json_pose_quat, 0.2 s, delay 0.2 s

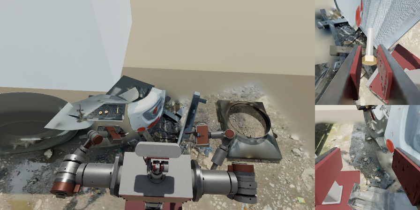R 357 -212 180, 5 91 -42, 100 -5 -1, 51. L 416 289 19, 34 -60 -72, -78 -61 15, 15. Camera -141 11 1361, 55 0 -84, 5 -100 3
{"right": {"position": [0.357, -0.212, 0.180], "rotation": [0.373, -0.612, -0.578, -0.390], "gripper": 0.051}, "left": {"position": [0.416, 0.289, 0.019], "rotation": [0.221, 0.847, -0.379, 0.301], "gripper": 0.015}}

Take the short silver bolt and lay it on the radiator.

{"right": {"rotation": [0.372, -0.613, -0.578, -0.389], "gripper": 0.050}, "left": {"position": [0.396, 0.280, 0.015], "rotation": [0.235, 0.840, -0.395, 0.290], "gripper": 0.000}}
